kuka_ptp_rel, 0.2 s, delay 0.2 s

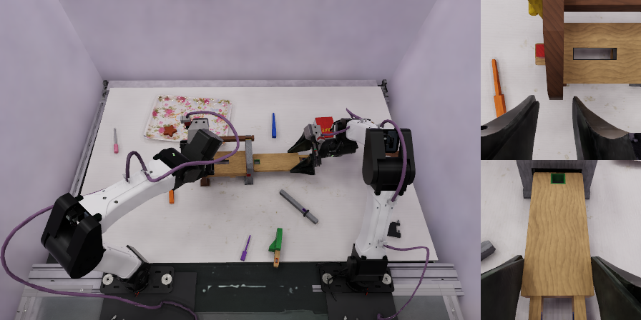R joints 0 124 79 -55 -76 -100, 365 -152 59, -3 97 -25, 100 4 1, 64. L joints -40 81 59 -33 -29 -33, 300 137 140, 71 3 -70, 5 -100 0, 37. Camera -189 24 952, 53 -1 -85, 0 -100 0

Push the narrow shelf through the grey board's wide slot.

R: PTP_REL {A1 0.34, A2 -0.31, A3 -0.61, A4 1.35, A5 0.15, A6 1.11}
R: GRIP(22.9)
L: PTP_REL {A1 0.74, A2 0.75, A3 -1.08, A4 3.09, A5 0.49, A6 1.07}
L: GRIP(30.0)
